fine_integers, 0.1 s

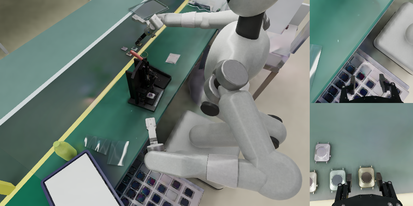R 691 -265 369, 62 -1 -79, -2 -100 0, 50. L 162 423 391, 29 -32 -90, -75 -66 0, 50. Camera 9 662 1231, 28 -48 -83, -86 -50 0
69143,-26462,36947,29638,-237,10197,4972,16241,42258,39122,26397,-11958,6009,4988

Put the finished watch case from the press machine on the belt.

68830,-26918,37420,29626,-247,10200,5046,16225,42241,39100,26401,-11949,6003,5046
